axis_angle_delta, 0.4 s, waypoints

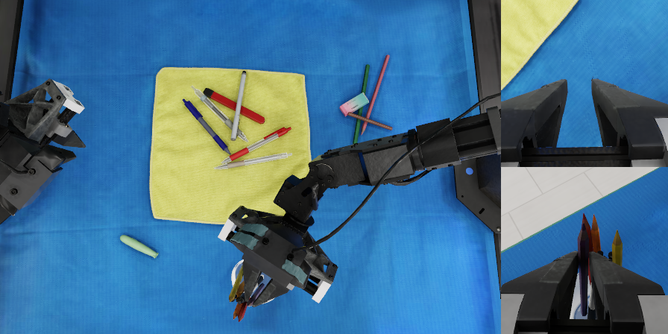R -199 -11 164, -71 41 -57, 53 84 -6, 7. L 3 252 167, 0 -37 -93, -68 68 -27, 17. Camera -162 4 791, 22 -1 -98, 1 -100 2

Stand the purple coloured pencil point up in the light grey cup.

right position: 0.1 -0.2 -1.0; rotation: -0.93 -0.26 0.27 1.7; gripper: 0.0
left position: 0.0 0.0 0.0; rotation: -0.31 -0.44 0.84 0.2; gripper: 1.7
